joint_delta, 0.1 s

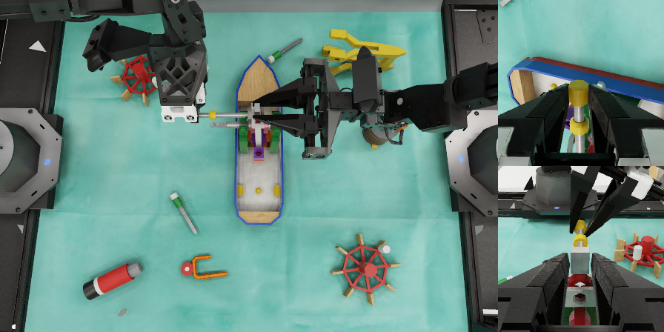R joints -13 13 52 -14 -65 6, 54 -17 169, 0 100 1, 100 0 -1, 13. L joints 21 10 10 -22 80 -153, 58 100 148, -40 1 -92, 92 1 -40, 13. Camera -133 2 687, 19 1 -98, 1 -100 -1

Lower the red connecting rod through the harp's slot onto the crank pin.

R501506511500494495487 L500500500500500500487
